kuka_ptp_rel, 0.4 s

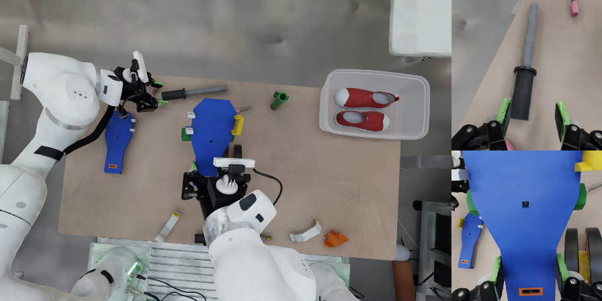R joints 9 -14 37 -128 -10 154 60, 433 55 273, 55 32 -77, 9 -94 -32, 59. L joints -16 19 13 -107 -55 124 100, 652 237 84, 9 -63 -77, -94 -30 14, 52. Camera 448 11 819, 5 0 -100, 8 -100 0

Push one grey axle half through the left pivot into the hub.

R: PTP_REL {A1 -4.70, A2 1.77, A3 11.61, A4 4.18, A5 -13.70, A6 -10.40, A7 14.03}
R: GRIP(18.3)
L: PTP_REL {A1 1.98, A2 3.22, A3 -0.73, A4 1.88, A5 -1.31, A6 -0.52, A7 7.27}
L: GRIP(52.0)
